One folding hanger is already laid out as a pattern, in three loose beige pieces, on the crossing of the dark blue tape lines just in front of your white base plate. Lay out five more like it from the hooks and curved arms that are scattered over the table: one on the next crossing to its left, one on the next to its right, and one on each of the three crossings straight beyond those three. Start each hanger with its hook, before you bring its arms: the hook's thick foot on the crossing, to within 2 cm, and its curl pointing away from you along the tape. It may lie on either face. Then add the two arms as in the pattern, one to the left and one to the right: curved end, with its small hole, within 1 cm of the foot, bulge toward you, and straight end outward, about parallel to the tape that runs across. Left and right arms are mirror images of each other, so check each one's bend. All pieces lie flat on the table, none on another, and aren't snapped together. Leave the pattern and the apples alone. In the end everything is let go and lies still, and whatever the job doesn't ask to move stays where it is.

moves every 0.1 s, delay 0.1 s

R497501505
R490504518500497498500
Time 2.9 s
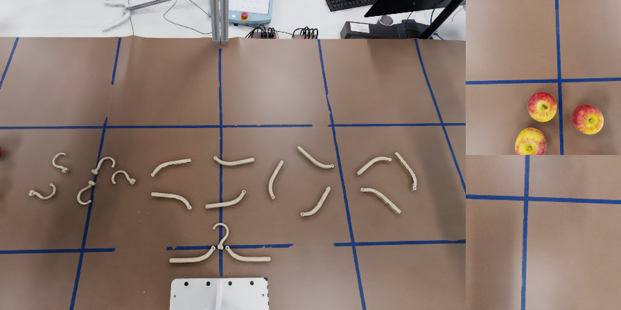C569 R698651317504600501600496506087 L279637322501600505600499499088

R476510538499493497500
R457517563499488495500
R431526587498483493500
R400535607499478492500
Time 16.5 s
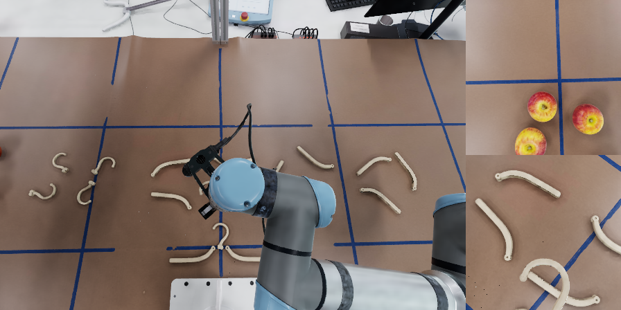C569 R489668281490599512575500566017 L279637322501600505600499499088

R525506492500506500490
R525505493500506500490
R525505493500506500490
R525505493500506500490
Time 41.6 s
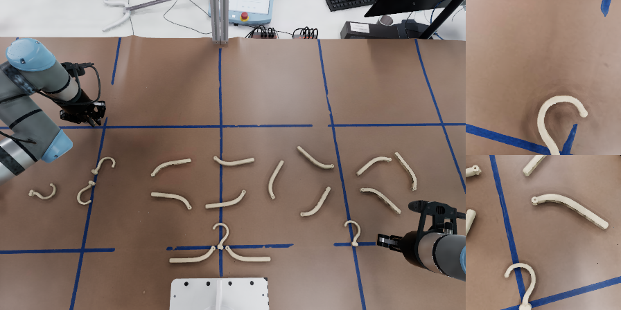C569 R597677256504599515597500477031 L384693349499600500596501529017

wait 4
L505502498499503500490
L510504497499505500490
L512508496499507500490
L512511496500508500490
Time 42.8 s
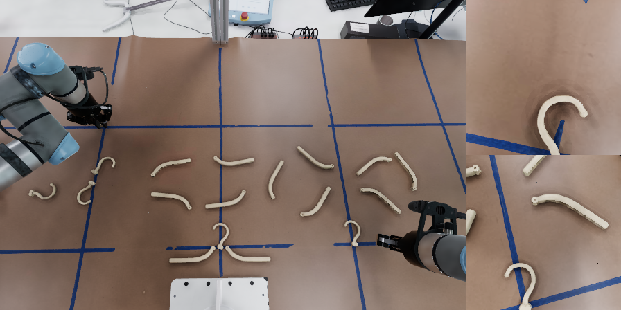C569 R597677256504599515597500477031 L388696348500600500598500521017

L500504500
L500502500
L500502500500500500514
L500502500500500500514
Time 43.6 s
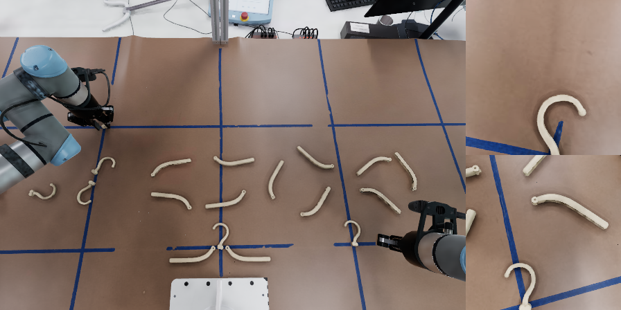C569 R597677256504599515597500477031 L388698348500600500598501521031

L497475500
R483487513499496501500 L495467479500496500500
R466474526498491501500 L494460458500493500500
R450462539497484501500 L492454438500488500500
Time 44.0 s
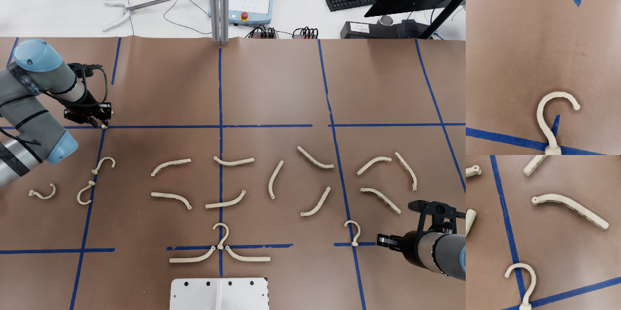C569 R597677256504599515597500478031 L389693348500600500598500520031

R440453548496479501500 L491449425500484500500
R451461539496482501500 L493461438500486500508
R462474531497482501500 L494474453500485500508
R472487523497484501500 L496487468500485500508
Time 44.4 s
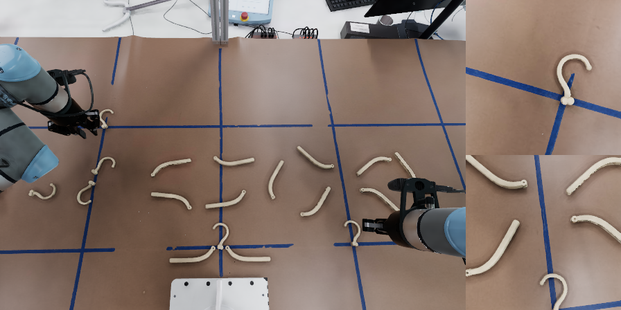C569 R585669265502599513600500490031 L388682334500600500595500530031

R478498518497483500500 L497496478500484500508
R480505516497483500500 L497502484500483500505
R482509515497483500500 L498504486500483500500
R482510515497483500500 L498505487500483500500
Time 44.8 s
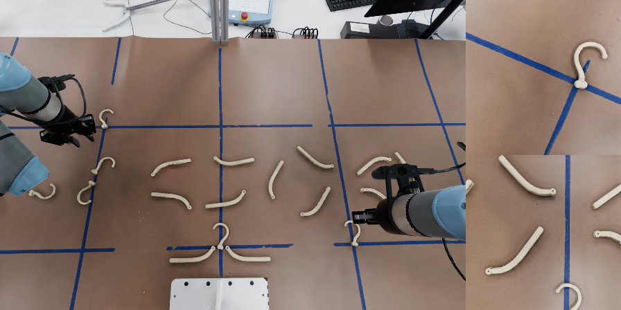C569 R578666270499600510600500506031 L387679326500600500590500543039

R482510515498483500500 L498506488500482500500
R483510515498483499500 L498506488500482500500
R483510515498482499500 L498506488500482500500
R483511514497482499500 L498506488500482500500
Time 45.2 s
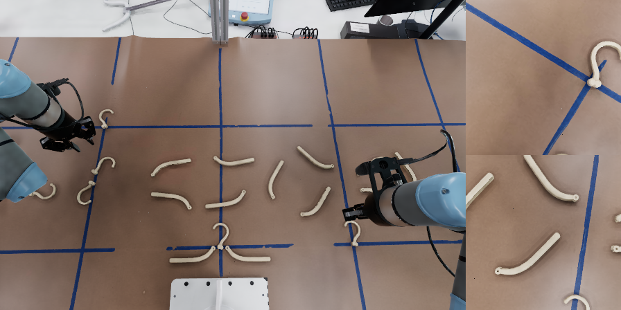C569 R574668274498600507598500520031 L387681323500600500583500556040

R483511514497482499500 L498506488500482500500
R483511514497482499500 L498506488500482500500
R483511514497483499500 L498506488500482500500
R483511515498483499500 L498506488500482500500
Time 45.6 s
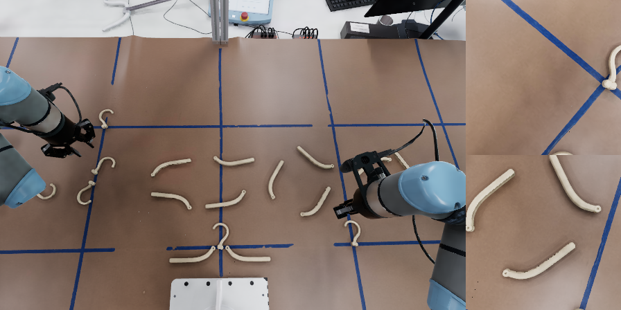C569 R569671277498600505594500535031 L386682320500600500574500568040

R482511515498483499500 L498506488500483500500
R483510515498482499500 L498506488500483500500
R483510514498482499500 L498506488500483500500
R483510514498482499500 L498506488500482500500
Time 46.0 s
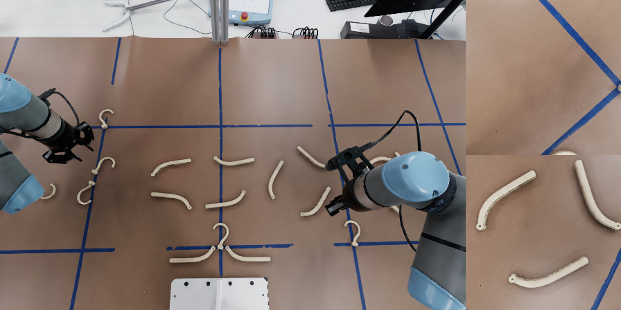C569 R566673280498600503589500546031 L386684318500600500565500576040

R483511514498482498500 L498507488500482500500
R483511514498483498500 L499507488500482500500
R483511515498483499500 L499506488500482500500
R483511515499483499500 L499506488500482500500
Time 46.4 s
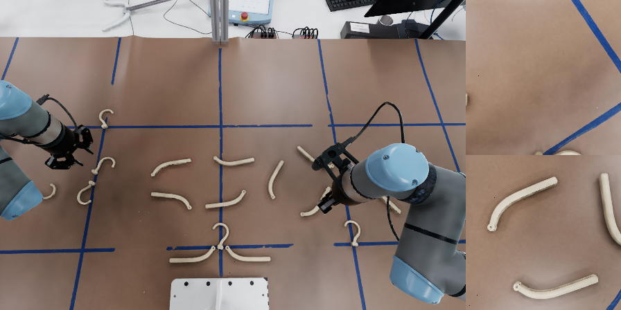C569 R561676283499600501581500559031 L386685315500600500553500585040

R483511515499482500500 L498506488500482500500
R483510515500482500500 L498506488500482500500
R483510515500482500500 L498506488500482500500
R483510515500482500500 L498506488500482500500
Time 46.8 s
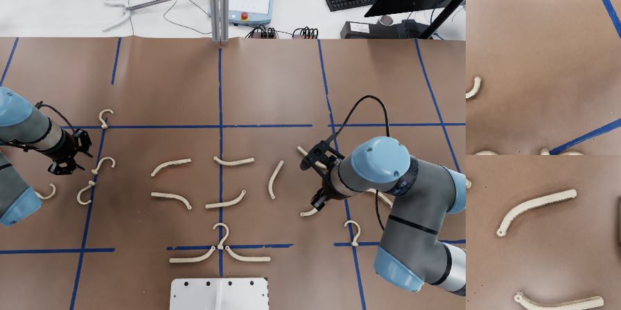C569 R557679287499600500570500572031 L386687312500600500538500593040

R482511515500482500500 L498506488500482500500
R483511515500483500500 L498506488500483500500
R483511515500480500500 L498506488500481500500
R483511515500477500500 L498506489500480500500
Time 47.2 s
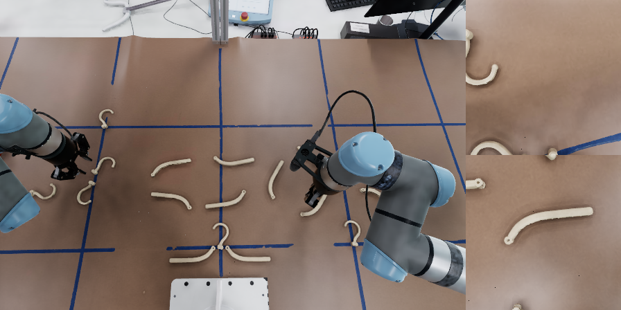C569 R552681290500600500558500581031 L386689310500600500524500597040

R482510515500474500500 L498505489500479500500
R482510515500472500500 L498505490500478500500
R482510515500471500500 L499504491500477500500
R482510515500470500500 L499504491500477500500
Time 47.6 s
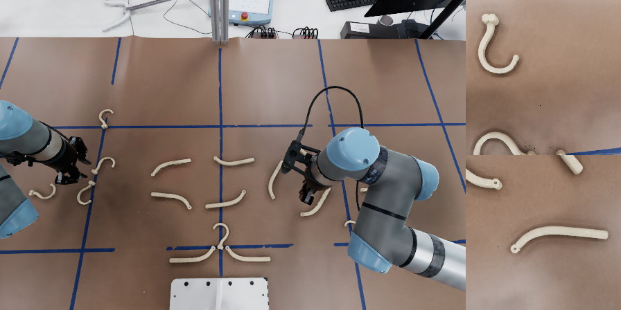C569 R548684293500600500541500591031 L386690307500600500507500600040

R483510515500470500500 L499504492500477500500
R483511515500470500500 L498503492500477500500
R483511514500470500500 L498503493500477500500
R482511514500470500500 L498503493500477500500
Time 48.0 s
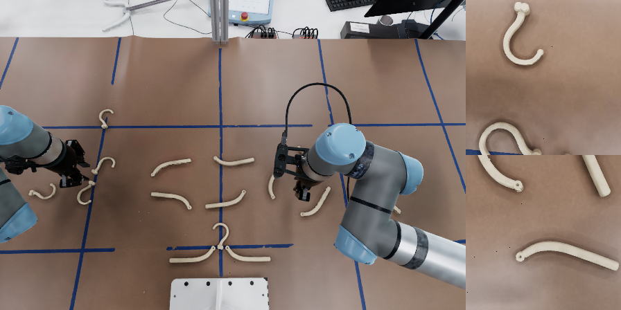C569 R544686297500600499517501599031 L386691305500600500488500599040

R482510515500470500500 L499503493500477500500
R483510514500471500500 L499503494500477500500
R487508512500477500500 L499502495500482500500
R488507511500477500500 L499502496500482500500
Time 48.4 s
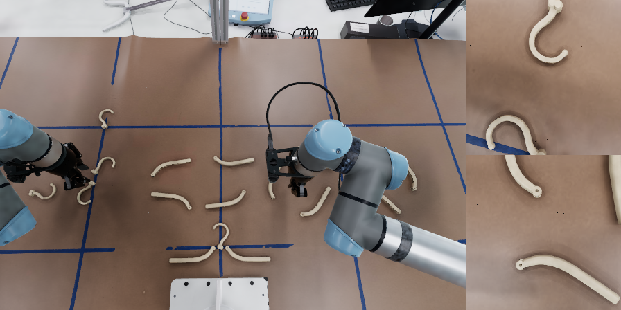C569 R540688299500600499495501600031 L385692304500600500471500596040

R488507510500477500500 L499501496500482500500
R491505508500481500500 L499501497500486500500
R491505508500479500500 L499501496500484500500
R491505508500478500500 L499501496500483500500
